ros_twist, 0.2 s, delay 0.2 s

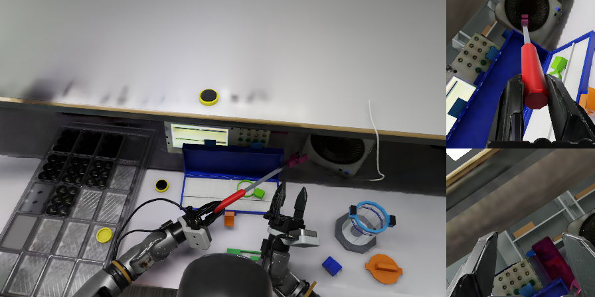R 311 -116 215, 84 -18 51, 14 -83 -53, 55. L 304 45 99, 65 -76 1, -47 -41 -78, 18. Camera -23 10 820, 57 5 -82, 10 -99 1

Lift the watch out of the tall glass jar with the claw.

right_twist: {linear: {x: -0.008, y: 0.031, z: -0.024}, angular: {x: -0.97, y: -0.18, z: 0.33}}
right_gripper: {position: 0.055}
left_twist: {linear: {x: 0.006, y: 0.000, z: 0.008}, angular: {x: 0.00, y: 0.01, z: -0.01}}
left_gripper: {position: 0.000}
